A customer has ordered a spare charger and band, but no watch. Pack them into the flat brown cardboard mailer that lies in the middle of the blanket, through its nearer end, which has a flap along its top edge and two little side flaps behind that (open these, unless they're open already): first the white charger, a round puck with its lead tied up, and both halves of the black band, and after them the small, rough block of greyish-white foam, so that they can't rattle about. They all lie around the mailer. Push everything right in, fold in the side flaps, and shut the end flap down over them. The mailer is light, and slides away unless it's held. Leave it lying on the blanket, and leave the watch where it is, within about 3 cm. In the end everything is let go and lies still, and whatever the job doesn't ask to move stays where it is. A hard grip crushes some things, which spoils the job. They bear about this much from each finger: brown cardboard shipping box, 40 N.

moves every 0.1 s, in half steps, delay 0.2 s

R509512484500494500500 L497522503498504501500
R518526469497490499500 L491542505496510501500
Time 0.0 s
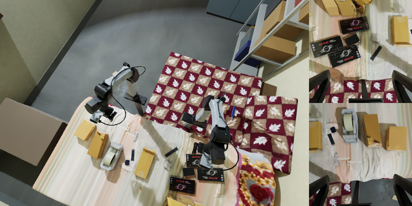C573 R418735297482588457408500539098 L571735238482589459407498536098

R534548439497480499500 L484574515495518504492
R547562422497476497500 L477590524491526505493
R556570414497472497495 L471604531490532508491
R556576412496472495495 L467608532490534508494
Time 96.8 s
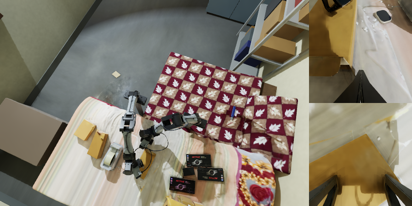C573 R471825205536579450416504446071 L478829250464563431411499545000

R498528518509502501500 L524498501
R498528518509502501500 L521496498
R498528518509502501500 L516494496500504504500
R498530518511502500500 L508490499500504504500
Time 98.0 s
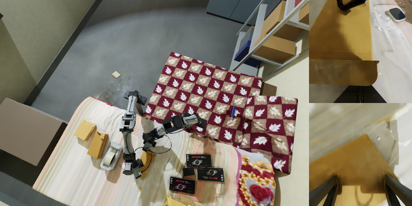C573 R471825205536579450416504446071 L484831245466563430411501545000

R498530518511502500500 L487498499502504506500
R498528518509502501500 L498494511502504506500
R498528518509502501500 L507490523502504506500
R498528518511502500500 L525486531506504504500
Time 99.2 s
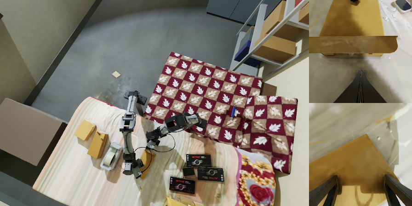C573 R471825205536579450416504446071 L492830249467567433411502546000

R498530518511502500500 L510476520505502507500
R498530518511502500500 L512476519507502506500
R498528518509502501500 L511478517505502507500
R498528518509502501500 L503478514505502507500
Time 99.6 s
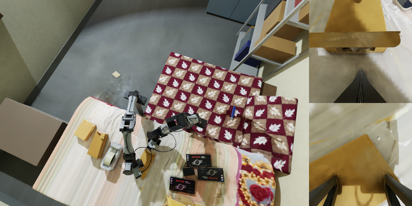C573 R471825205536579450416504446071 L494829250468568434411503546000

R498528518511502500500 L502480512502502506500
R498528518511502500500 L500480511503502507500
R498528518509502501500 L502480512503500507500
R500528517509502501500 L502480512503500507500
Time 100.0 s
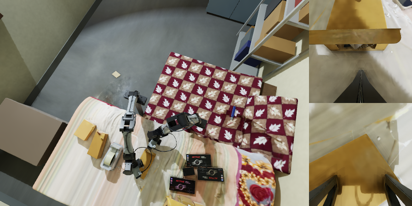C573 R471825205536579450416504446071 L495829250468569435411502546000

R498528518511502500500 L497482508502500506500
R498528518511502500500 L497490508
R500528517509502501500 L500498506
R500528517509502501500 L502502506
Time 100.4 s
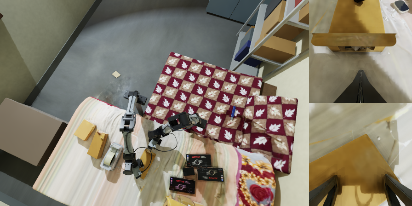C573 R471825205536579450416504446071 L495827251466568435411499546000

R498528518509502501500 L503502503
R498528518511502500500
R498530518511502500500
R498528518509502501500
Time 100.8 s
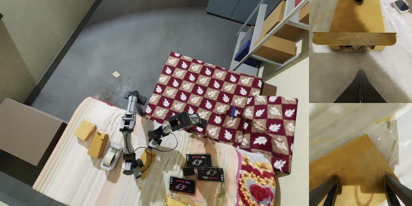C573 R471825205536579450416504446071 L495827251466569436411499546000

R498528518509502501500
R498528518511502500500 L500480496504502499500
R498528518511502500500 L501458491509502496500
R498528518509502501500 L492430486512502498500
R500528517509502501500 L483414472513500501500
R498528518509502501500 L467418453514500503500
R498528518511502500500 L460428441516502502500
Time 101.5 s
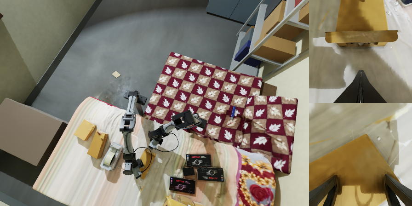C573 R471825205536579450416504446071 L499822252471576441412503547000

R498528518511502500500 L456458436512504504500
R498528518509502501500 L453476435507506506500
R498528518509502501500 L452500437501506504500
R498530518511502500500 L460524441501506497500
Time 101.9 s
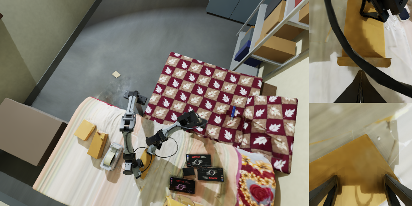C573 R471825205536579450416504446071 L495811244472580447411499545000

R498528518511502500500 L475550458502504493500
R498528518509502501500 L484558470502504495500
R500528517509502501500 L488554485
R498528518511502500500 L492550490
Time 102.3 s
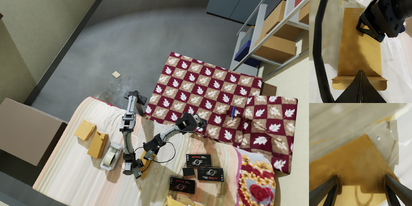C573 R471825205536579450416504446071 L490812236470580447411497546000

R498530518511502500500 L498538501
R500528517509502501500 L509534512502502495500
R500528517509502501500 L517536521503502492500
R498528518511502500500 L518532525502502493500
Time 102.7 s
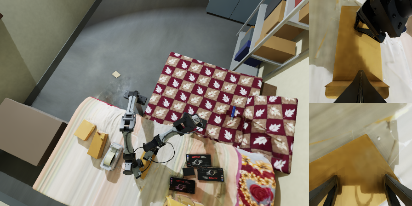C573 R471825205536579450416504446071 L488815235469579447411496546000

R498528518511502500500 L515528528
R498528518509502501500 L515526533
R498528518509502501500 L516532537
R498530518509502501500 L513528529494498502500
